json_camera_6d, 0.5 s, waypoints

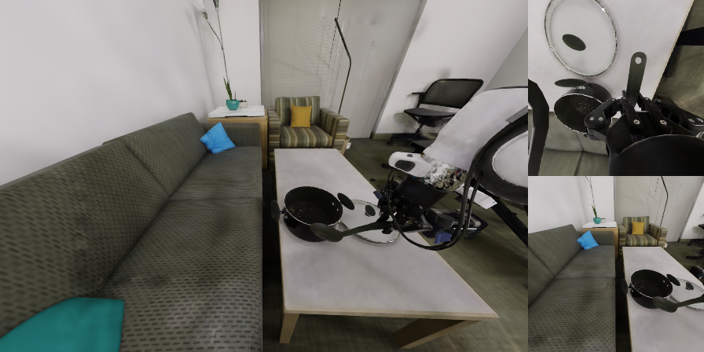R 348 144 428, -16 81 57, 3 58 -81, 26. Camera 526, -1 -84 -54
{"arm": {"position": [0.348, 0.144, 0.428], "rotation": [0.987, 0.112, 0.119, 0.032, 0.580, -0.814], "gripper": 0.026}}

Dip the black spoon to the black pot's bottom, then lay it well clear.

{"arm": {"position": [0.351, 0.259, 0.463], "rotation": [0.950, 0.226, 0.216, 0.057, 0.554, -0.830], "gripper": 0.000}}
